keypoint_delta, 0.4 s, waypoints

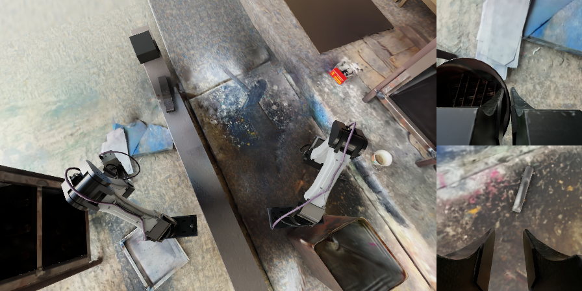R 557 1071 238, 87 49 -7, -3 -8 -100, 36. L -499 990 194, -49 62 61, 85 17 50, 7. Camera 1271, -1 95 31, 100 1 0

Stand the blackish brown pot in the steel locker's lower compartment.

R541536493518474468494482462 L468523468435487450457489447
